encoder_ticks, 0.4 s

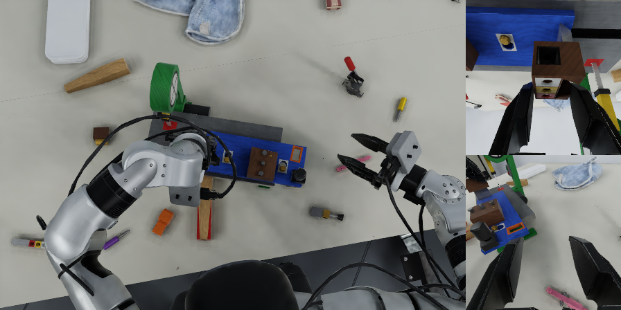R joints 19 -80 -3 1 79 -13 49, 259 -245 111, 70 67 -25, 64 -75 -18, 44. L joints -98 43 -63 5 35 -50 -70, 326 13 129, 46 -19 -87, 38 93 0, 32. Camera 81 8 926, 25 -5 -97, -21 -98 0
2269,1143,2013,2058,2948,1906,2600,44,933,2534,1328,2103,2441,1480,1249,32

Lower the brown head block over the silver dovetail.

2270,1143,2013,2058,2948,1906,2599,45,940,2531,1327,2103,2444,1482,1249,0
